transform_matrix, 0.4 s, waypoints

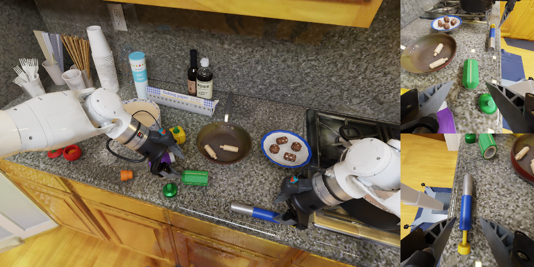R 421 -161 49, 2 47 -88, 100 -5 -1, 46. L 491 139 74, 9 -64 -76, -99 -14 0, 69. Camera 87 -15 668, 68 15 -72, 21 -98 0
right matrix: 0.048 0.999 0.016 0.421 0.883 -0.050 0.467 -0.161 0.467 -0.008 -0.884 0.049; gripper: 0.046
left matrix: 0.104 -0.991 0.090 0.491 -0.756 -0.137 -0.640 0.139 0.646 -0.002 -0.763 0.074; gripper: 0.069

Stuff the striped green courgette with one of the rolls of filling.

right matrix: 0.058 0.995 0.080 0.467 0.895 -0.087 0.438 -0.182 0.443 0.046 -0.895 0.074; gripper: 0.037
left matrix: 0.103 -0.990 0.091 0.491 -0.756 -0.137 -0.640 0.139 0.646 -0.003 -0.763 0.074; gripper: 0.070
